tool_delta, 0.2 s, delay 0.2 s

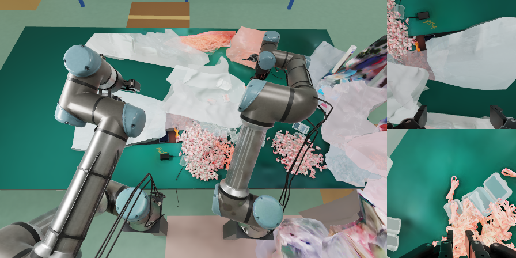R 387 996 857, 3 99 -12, 82 5 57, 20. L -253 658 541, 2 89 45, -100 0 5, 87. Camera 1078, 1 87 49, 100 -2 0

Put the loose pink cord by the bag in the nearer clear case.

R571491493500494534501 L500500500500500500501
